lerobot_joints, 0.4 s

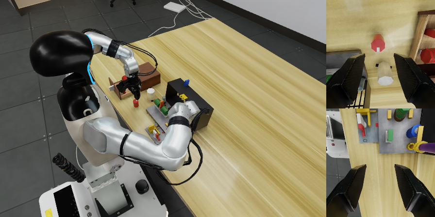R joints -72 -63 71 -15 28 48 64, 267 -114 122, -2 27 -96, 100 3 -1, 43. L joints -76 74 -94 -9 25 -45 -53, 222 179 79, 1 0 -100, 2 100 0, 42. Camera -16 -480 790, 33 56 -76, 86 -51 0
{"right_j1.pos": -72.2, "right_j2.pos": -63.4, "right_j3.pos": 70.9, "right_j4.pos": -14.7, "right_j5.pos": 28.0, "right_j6.pos": 48.1, "right_j7.pos": 63.8, "right_grip.pos": 55, "left_j1.pos": -76.4, "left_j2.pos": 74.5, "left_j3.pos": -94.2, "left_j4.pos": -9.4, "left_j5.pos": 25.2, "left_j6.pos": -44.9, "left_j7.pos": -53.0, "left_grip.pos": 53}

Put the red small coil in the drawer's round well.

{"right_j1.pos": -72.2, "right_j2.pos": -63.4, "right_j3.pos": 70.9, "right_j4.pos": -14.7, "right_j5.pos": 28.0, "right_j6.pos": 48.1, "right_j7.pos": 63.8, "right_grip.pos": 56, "left_j1.pos": -73.0, "left_j2.pos": 73.1, "left_j3.pos": -94.1, "left_j4.pos": -9.1, "left_j5.pos": 27.8, "left_j6.pos": -42.5, "left_j7.pos": -50.8, "left_grip.pos": 46}
